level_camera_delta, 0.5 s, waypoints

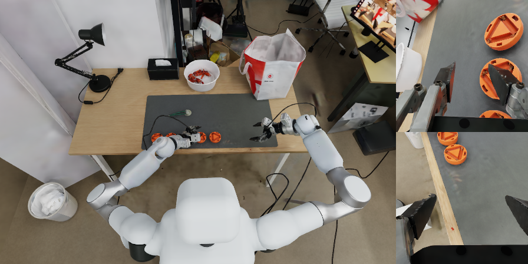R 280 1137 665, -70 67 24, 33 0 94, 88. L 1 1174 701, 57 54 62, 13 69 -71, 44. Camera 1262, -1 86 51, 100 1 0

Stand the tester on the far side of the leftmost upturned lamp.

R500500500500500500501 L472493549469477482509
